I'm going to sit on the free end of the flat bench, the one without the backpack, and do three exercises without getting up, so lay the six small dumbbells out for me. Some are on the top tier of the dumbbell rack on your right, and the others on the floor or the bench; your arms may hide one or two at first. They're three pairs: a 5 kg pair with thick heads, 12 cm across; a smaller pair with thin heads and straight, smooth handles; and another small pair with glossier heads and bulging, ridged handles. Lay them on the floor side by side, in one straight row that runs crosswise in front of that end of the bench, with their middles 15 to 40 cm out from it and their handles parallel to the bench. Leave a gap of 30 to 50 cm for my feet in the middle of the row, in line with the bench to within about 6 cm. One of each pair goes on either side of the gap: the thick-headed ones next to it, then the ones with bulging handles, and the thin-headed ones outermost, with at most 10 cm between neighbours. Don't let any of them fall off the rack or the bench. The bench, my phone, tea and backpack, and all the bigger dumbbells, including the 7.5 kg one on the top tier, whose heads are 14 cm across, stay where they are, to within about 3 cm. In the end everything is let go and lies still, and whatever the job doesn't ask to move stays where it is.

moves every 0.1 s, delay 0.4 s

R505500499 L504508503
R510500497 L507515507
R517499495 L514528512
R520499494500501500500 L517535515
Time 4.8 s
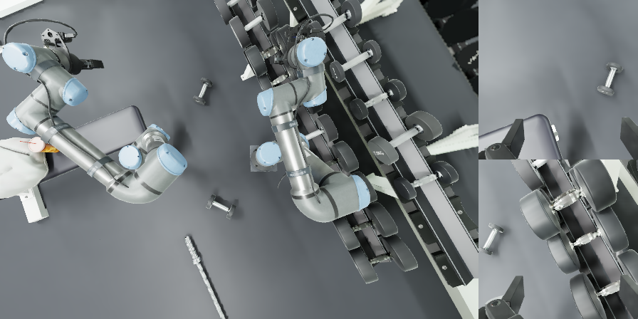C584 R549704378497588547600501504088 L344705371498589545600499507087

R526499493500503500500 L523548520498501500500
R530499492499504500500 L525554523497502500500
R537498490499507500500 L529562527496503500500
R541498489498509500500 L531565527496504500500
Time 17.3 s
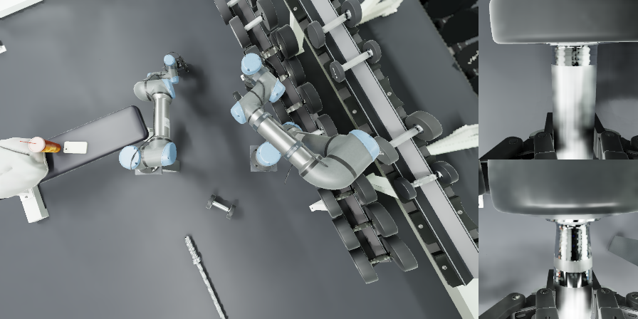C584 R521756362513599505542499409030 L362921492487594530538533414033

L499495503
L499495503
L499493506
L499493506
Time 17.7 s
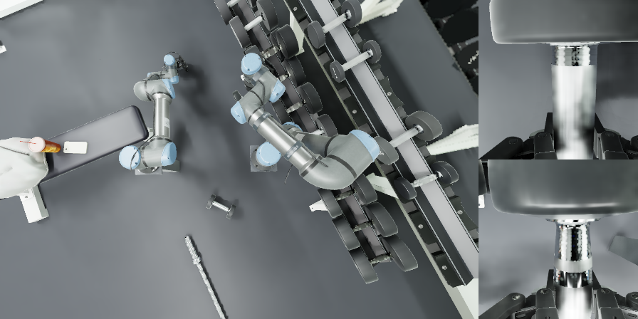C584 R520755362513599506542500409030 L362921492487594531538533414033

R495504500 L499493506501500500540
R491508500 L499493506501500500540
R483515499 L499493506501500500540
R479519498 L499496503501500500540
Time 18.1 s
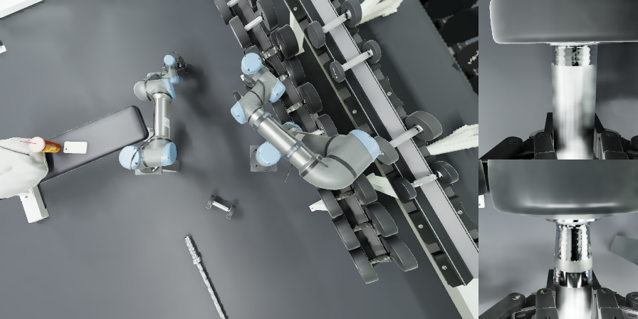C584 R520755362513599506542500409030 L362922492487594530538533414033

R471526497499500501490 L499499500500500500536
R468531498 L499499500500500500524
R462540498499500502490 L500493500500500500512
R459544500499501502490 L500488500
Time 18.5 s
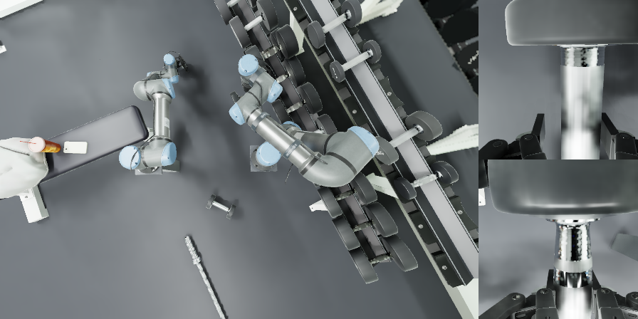C584 R515759362512599506542500409030 L362920493487594531538534414063

R457551501498501502490 L500479500
R457553503498501502490 L500476500
R459557504 L500468500
R461557506499500502490 L500463500
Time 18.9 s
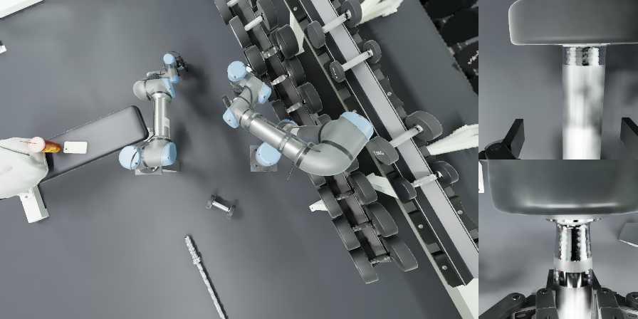C584 R503770362510599505542500409030 L362918493487594531538534414087

R463559508 L500455499
R465559510499500502490 L500451499
R466560511499501502490 L502450497
R467560513 L504451494
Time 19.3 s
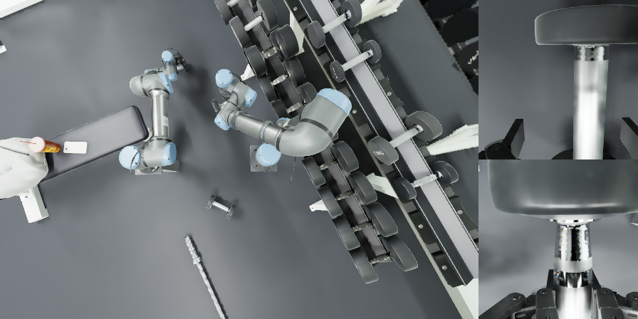C584 R487790363507600503541500409030 L362909493487594531538534414087

R468560513499501502490 L508454489
R468561514 L511457484
R469561515498500502490 L514463479
R471561516 L516467475
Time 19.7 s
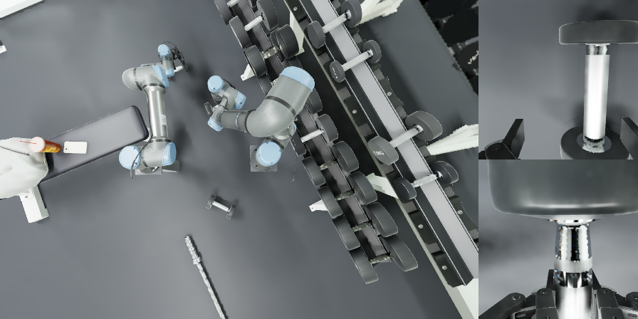C584 R472814368504600502541501409030 L362889492487594531538534414087

R472561516 L516475475
R473561516499500501490 L516480476
R472562516 L514486479
R473562516499501502490 L513488481
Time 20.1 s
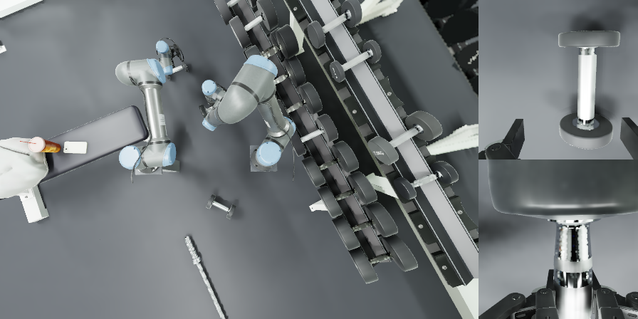C584 R460836373502600501541500409030 L367875485487594531538534414087

R474562516 L509492485
R474562516 L508493487
R475563517 L504496493
R475563517 L502498497
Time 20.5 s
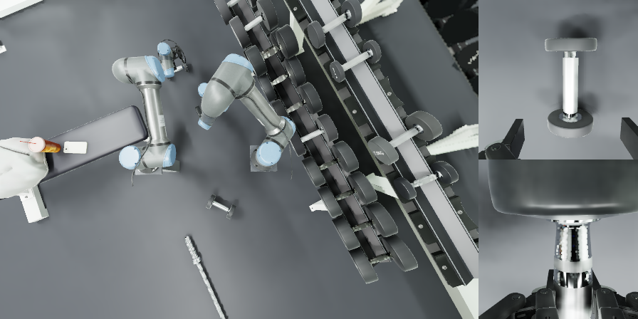C584 R449859379500600500541500409030 L372869478487594531538534414087

R477562516
R478560516
R482555513
R484551512
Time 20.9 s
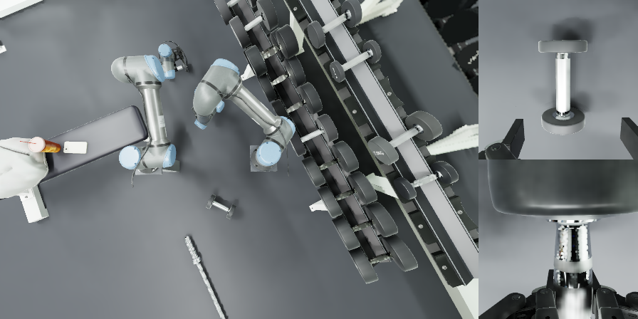C584 R440879385500600500540500408029 L374867475487594532538534414087

R490545508
R492541506
R498534502
R499529501
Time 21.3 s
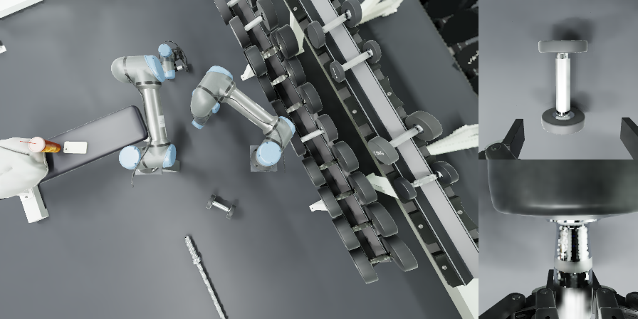C584 R430902391499600500540500408029 L374867475487594531538534414087

R502522499
R501516499
R502508499
R501503499
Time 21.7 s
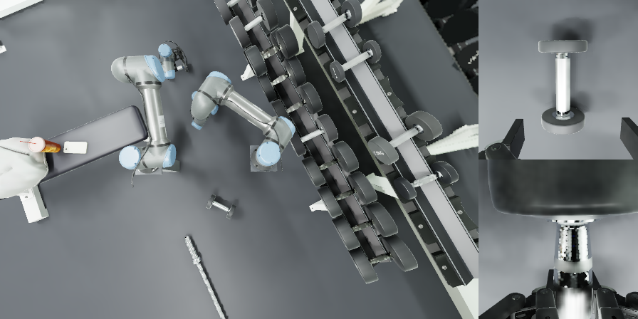C584 R428915393500600500540500408029 L374867475487594531538534414087

hold
hold
hold
hold
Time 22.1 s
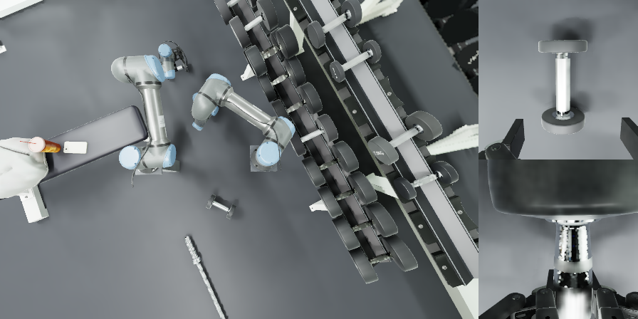C584 R428919393500600500540500408029 L374867475487594531538534414087

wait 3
R500500500500500501540
R500500500500500501540
R500500501500500501540
R502501500499500499540
R502492500499500499537
R502483499500500499525
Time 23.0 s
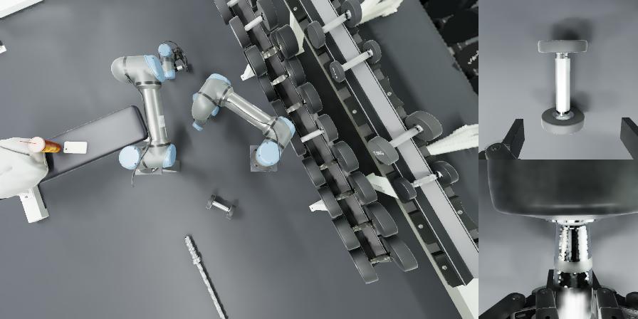C584 R428919393499600500540500408034 L374867475487594531538534414087

R504466499500500500513
R505458500
R510444501
R516438501
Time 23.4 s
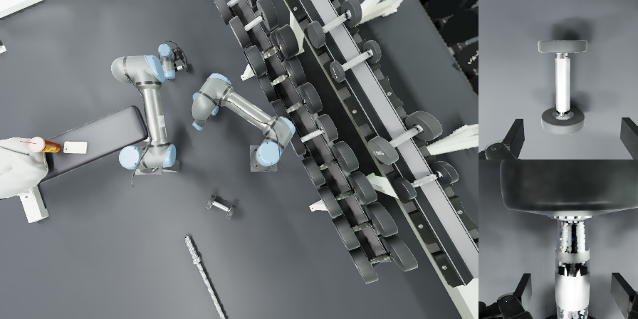C584 R427918393499600500540500408081 L374867475487594531538534414087

R522435502
R524439502
R522449502
R520457501
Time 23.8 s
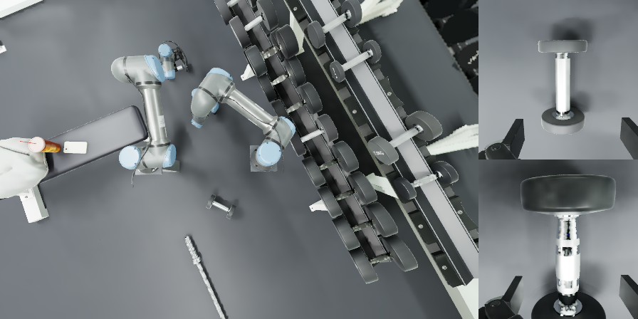C584 R430901394498600500540500408088 L374867475487594531538534414087

R515470501
R513476501500500498500
R507489500
R504495499
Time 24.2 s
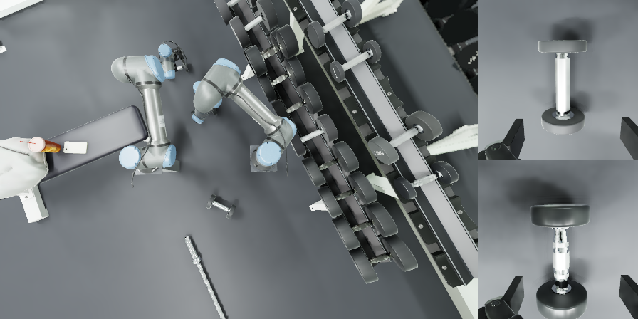C584 R437879395498600500540500408088 L374867475487594531538534414087

R502502499
R502502499
R502502499
R502502499
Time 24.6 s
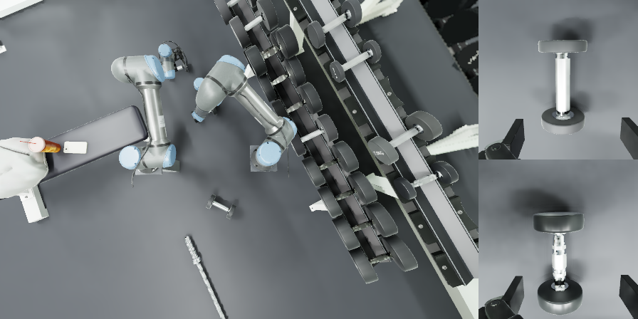C584 R440871395500600500540500408088 L374867475487594531538534414087

R502502499
R502502499
R501501499
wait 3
R504492500 L503500495
R508483501 L506500491
R514468502 L510499485
R517459503 L511499483
R523447504501499499500 L514499478499500500500
R527439504 L516499475498500500500
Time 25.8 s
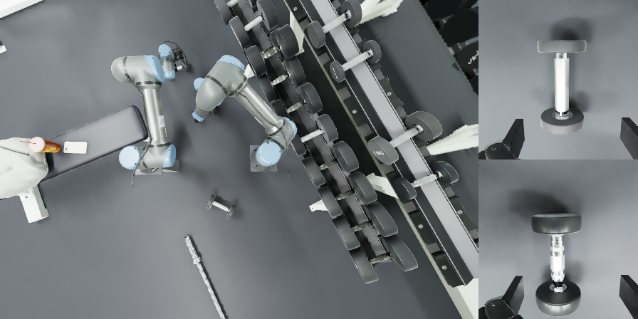C584 R442870395500600500540500408088 L375867474487594531538534414087

R531431505501499498500 L520498469497500499500
R533429505 L522498465496500498500
R535427506502499498500 L525498461495500498500
R536428505502499498500 L527499459495500498500
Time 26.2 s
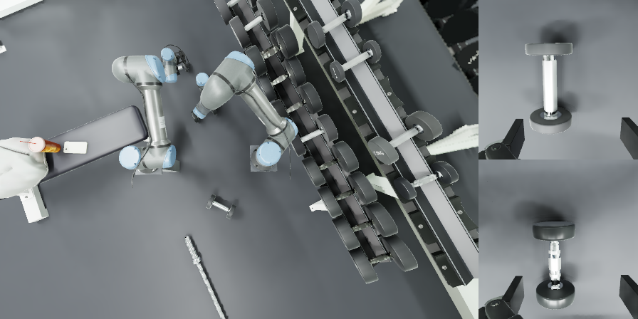C584 R450852396502600500541500409088 L380867465487594530538533414087

R537428506502499497500 L528499457494500497500
R537429506 L528499456493500497500
R538430506501500497500 L528500456492500497500
R539430506501499497500 L529501456493500497500
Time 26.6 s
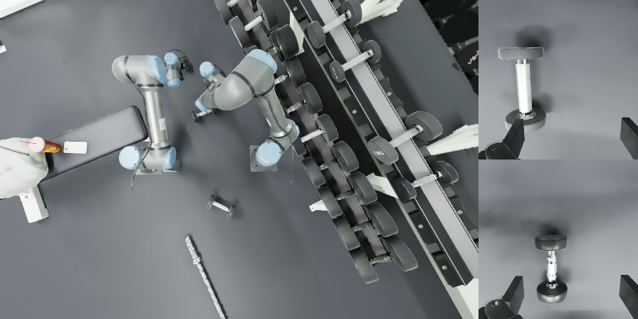C584 R461829398504600501541500409088 L388866454489596525539528412087

R540431507502499497500 L528503456493500496500
R541431508502499498500 L529503456493500496500
R543432509502499498500 L528506456493500497500
R544433509502499497500 L528507457493500497500
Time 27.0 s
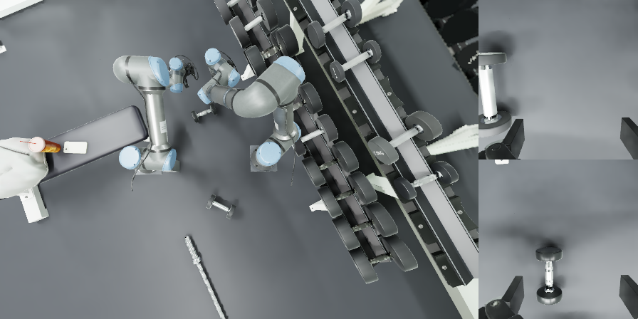C584 R475803400507600503542499409088 L399866437492598517539519410087

R547435510502499497500 L527512457494500498500
R549437510502499497500 L527514457494500498500
R553439512502499497500 L526519459496500498500
R554442513502499497500 L524524460496500498500
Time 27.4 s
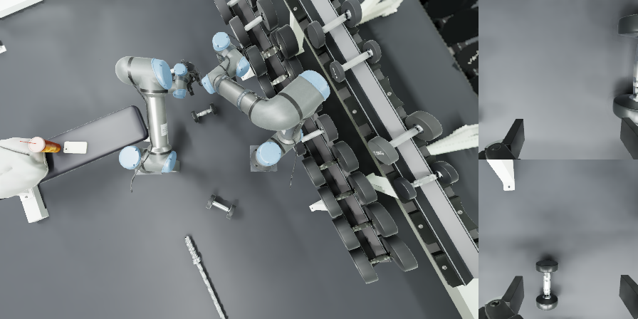C584 R492775403511599505543500410088 L410868419497600507540508409087

R557446514502499497500 L521528466
R559449515 L518530469
R563453516501500498500 L514530476
R565456518501500497500 L511530479
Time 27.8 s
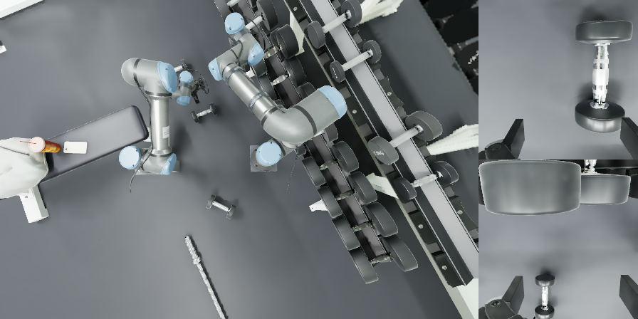C584 R508756407515599507544500410088 L419873406499600502540502408087

R567460519502499497500 L507530487
R568463520502499497500 L505529492
R569464520 L502526497
R568464520501500498500 L501523498
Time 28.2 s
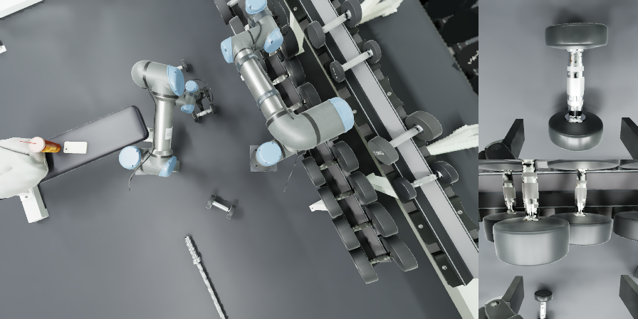C584 R534735414519598509545500411088 L426884395500600500540500408087

R568465520 L500519499
R568466520501499498500 L500516499
R569466520 L500509499
R568466520 L500504499
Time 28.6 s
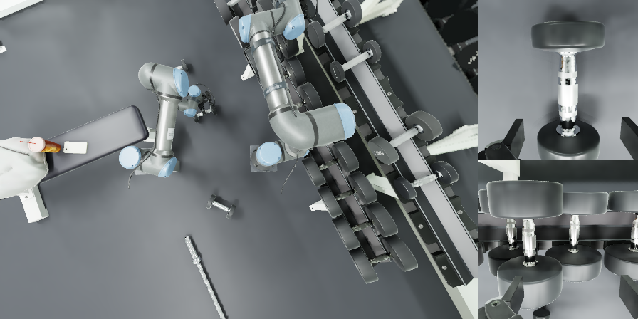C584 R555723421521597511545500411088 L427893393500600500540500408087

R563469519500500499500
R557473517
R547478514
R541481512
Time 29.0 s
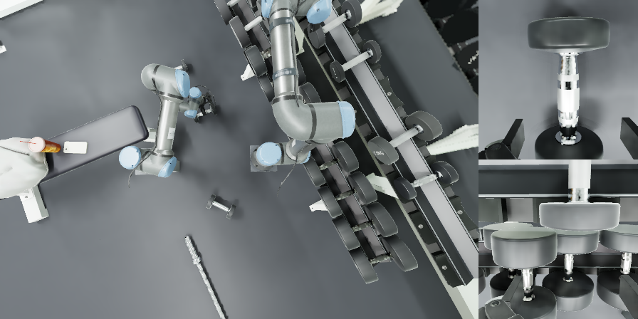C584 R584709430523597512546500411088 L427897393500600500540500408087

R530487509
R524490507
R512495503
R505498501
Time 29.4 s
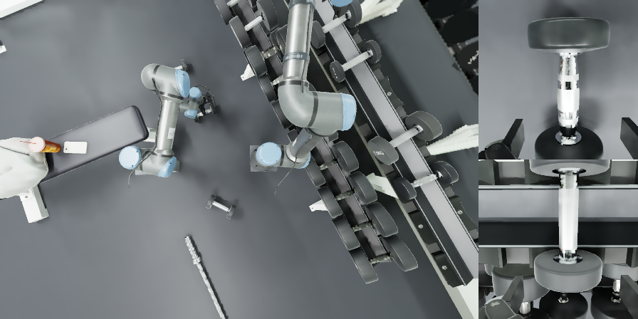C584 R601701435524596512546500411088 L427897393500600500540500408087

hold
hold
hold
hold
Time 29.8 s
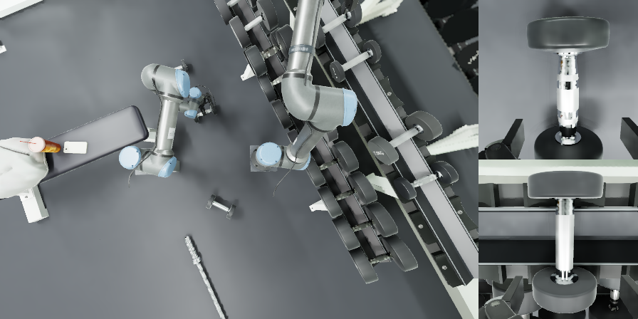C584 R608697437524596512546500411088 L427897393500600500540500408087

R502506502 L500507500
R505514503 L500514500
R509525505 L500526500
R511533506500501500500 L500533501
R513538507 L500538500
R513540507 L500539500
R513541507 L500534500500500500475
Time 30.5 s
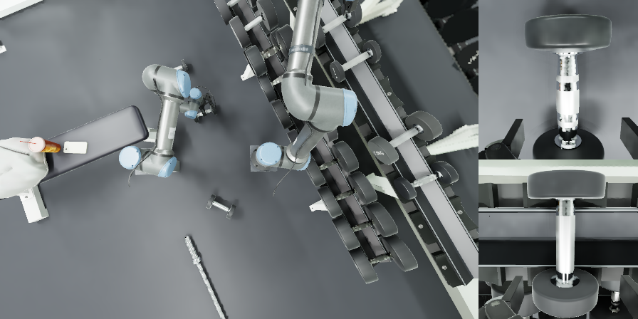C584 R609700438524596513546500411088 L427901393500600500540500408087

R512541506 L500530501500500500475
R511539505 L500521501500500500476
R510537505 L500516500500500500490
R508532504500501500475 L500507500
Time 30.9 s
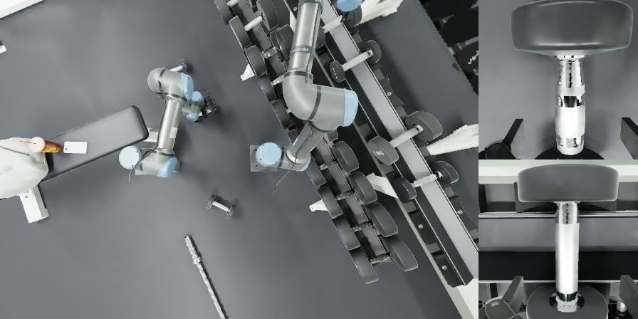C584 R614715441524596513545500411088 L427916393500600500540500408087

R507528504500501500475 L500503501
R505520502500501500477
R504515502500500500492
R502508501
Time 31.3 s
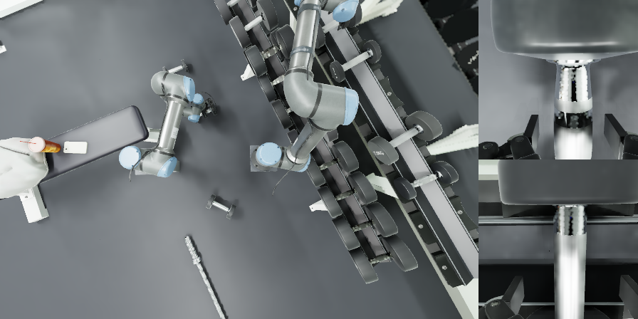C584 R618729443524596513545500411087 L427922393500600500540500408062

R501505501
hold
hold
hold
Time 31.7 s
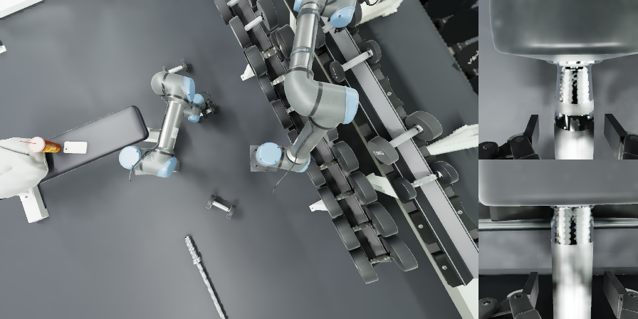C584 R619734444524596513545501411063 L428922393500600500540500408062

R500501500499500500460 L500500500500500500460
R500501500499500500460 L500500500500500500460
R500500500500500500460 L500500500500500500460
R500499500500500500460 L500500500500500500460
R500499500500500500468 L500500500500500500466
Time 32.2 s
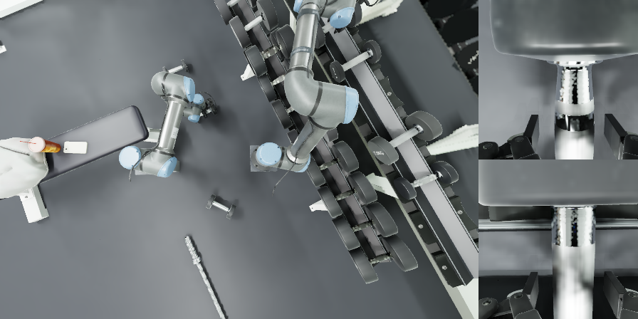C584 R619735444524596513545501411063 L428922393500600500540500408062

R500499500500500500467 L500500500500500500471
R500499500500500500467 L500500500500500500470
L500500500500500500470
hold
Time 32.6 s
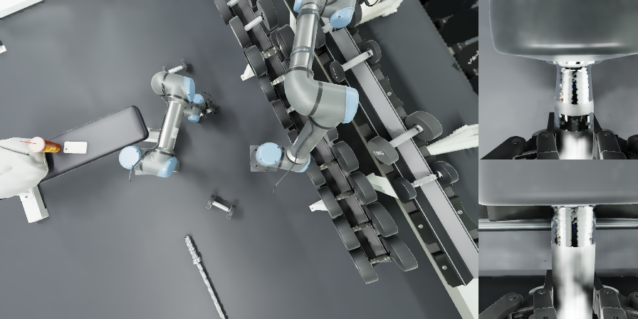C584 R619735444524596512545500411033 L428922393500600500540500408029

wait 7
L500499500
R500497500 L500498500
R500496501 L500496500
R501496501 L500494500
R501495501 L500491502
R501494502 L501487505
R501493502 L501483505
R502492502 L501480504
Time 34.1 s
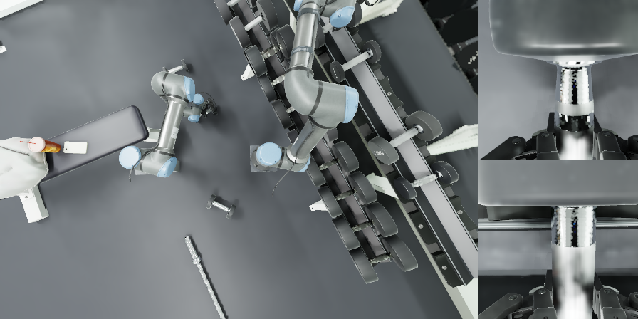C584 R619735444524597511545499411033 L427922392500600499540499408029

R502491502 L501478504
R502490503 L501477504
R502489503 L501477504
R502488503 L501478504
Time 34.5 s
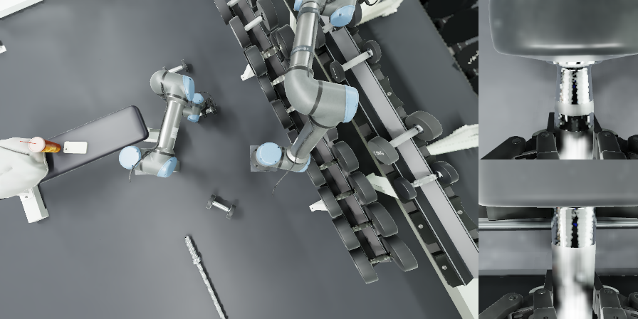C584 R619735444523597511545499411033 L427918392500600499540499408029

R502487503 L501478504
R502487503503500499490 L501478504
R502486503503500499490 L501477504
R501486502 L501478504
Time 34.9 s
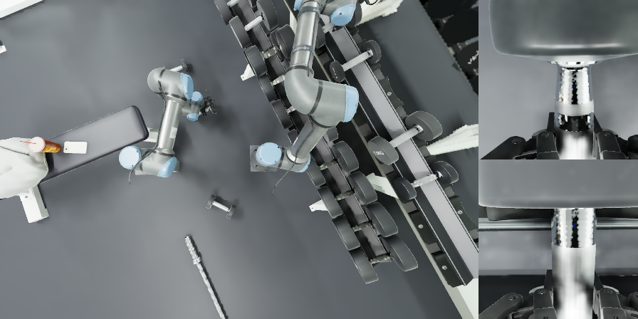C584 R619735444523597510545498411033 L427911392500600499540499408029

R501483502 L501478504
R500481502 L501478504
R500477502503500499490 L501480504
R499477501 L501482504
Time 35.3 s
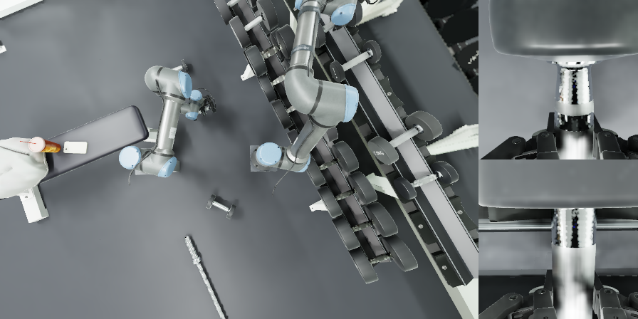C584 R619734444523597510545498411033 L427904392500600499540499408029

R499475501503500499490 L501489504
R498475501503500499490 L501493504
R499476501503500499490 L501497504
R499477502503500499490 L501497504
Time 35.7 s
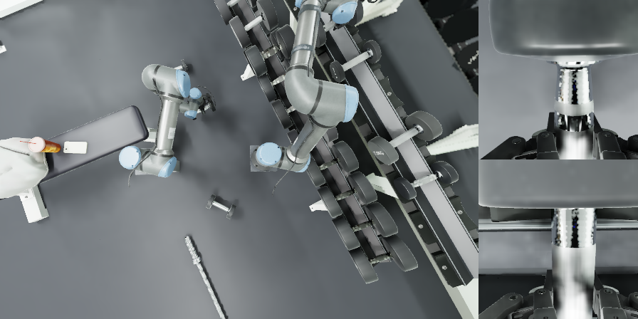C584 R619732443523597510545498411033 L427898392500600499540499408029

R500480502503500499490 L501497504
R500481502503500499490 L501497504
R500484502503501499490 L501497504
R500485502503501499490 L501497503
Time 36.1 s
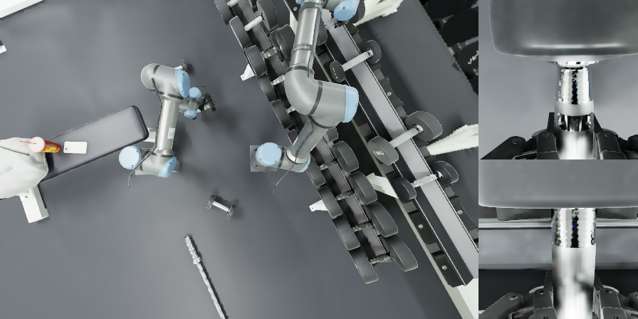C584 R618728443523597510545498411033 L427897392500600499540499408029

R500487502503500499490 L501498503
R501487502503500498490 L501498502
R501487502503500498490 L500499502
R501487502503500499490 L500499501
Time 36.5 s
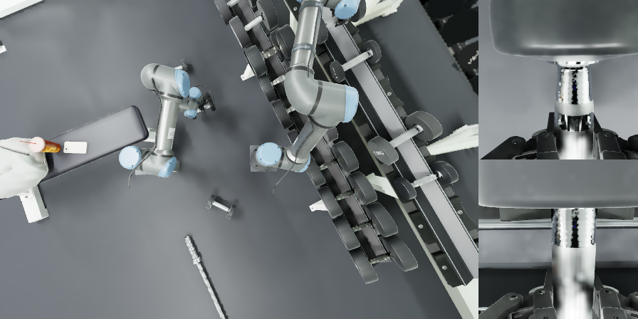C584 R618726443523597510544498410033 L427896393500600499540500408029

R500487501
R500488501
R501487501503500499490
R501487502503500499490
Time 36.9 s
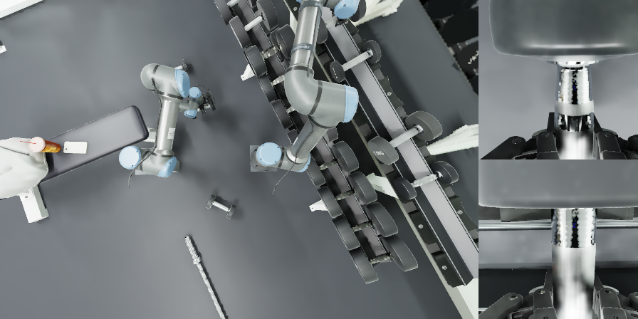C584 R618726443524597510545498411033 L427896393500600500540500408029

R501487502503500499490
R501488502503500499490
R501488502503500499490
R501485502503500499490 L499496501
R500483501 L498494502
R499478501 L497490504
R499475500 L496489504
R496470501503500499490 L494485506
